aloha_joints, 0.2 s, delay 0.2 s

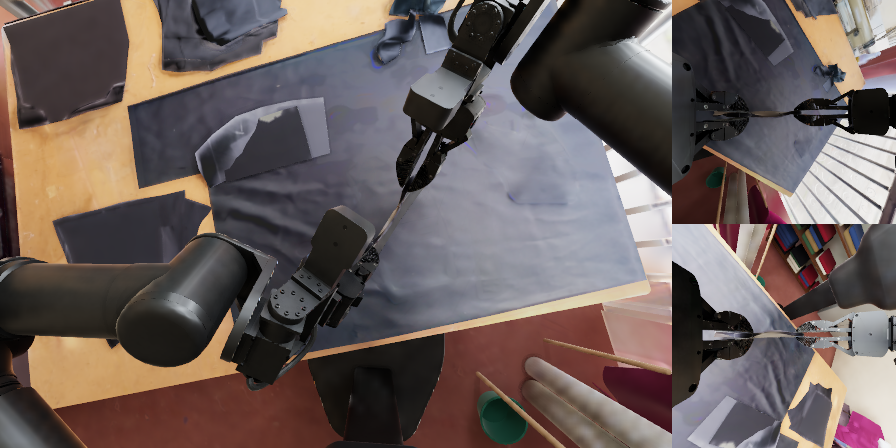R joints -103 -21 117 -59 -55 -25 95, 437 -56 266, -55 29 -78, 56 83 -8, 9. L joints 84 129 92 -141 149 28 69, 320 19 272, 37 -34 -86, -56 -82 9, 9. Camera 303 3 815, 11 11 -99, 2 -99 -11
[1.470, 2.253, 1.604, -2.455, 2.605, 0.488, 1.199, 0.09, -1.803, -0.372, 2.038, -1.034, -0.961, -0.430, 1.655, 0.08]

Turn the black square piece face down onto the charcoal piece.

[1.470, 2.210, 1.589, -2.432, 2.568, 0.549, 1.178, 0.00, -1.773, -0.307, 2.059, -0.930, -0.982, -0.471, 1.646, 0.00]
